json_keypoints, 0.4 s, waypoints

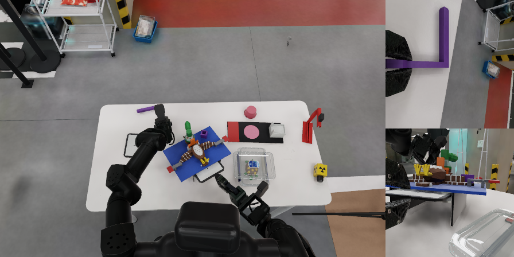R 341 -83 113, 73 60 -32, -23 -22 -95, 18. L 707 188 22, 70 16 -69, 22 -98 0, 12. Camera 1 41 1280, 45 -2 -89, -3 -100 1
{"right": {"points": [253.0, -155.3, 151.7, 345.1, -78.7, 131.1, 336.3, -87.1, 95.4]}, "left": {"points": [622.6, 168.5, 105.3, 710.7, 171.8, 22.4, 703.6, 203.2, 22.3]}}

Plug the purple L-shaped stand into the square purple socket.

{"right": {"points": [253.5, -155.2, 150.1, 346.0, -79.3, 129.3, 337.4, -87.3, 94.4]}, "left": {"points": [623.7, 168.0, 106.3, 709.4, 177.7, 22.3, 704.9, 197.2, 22.4]}}
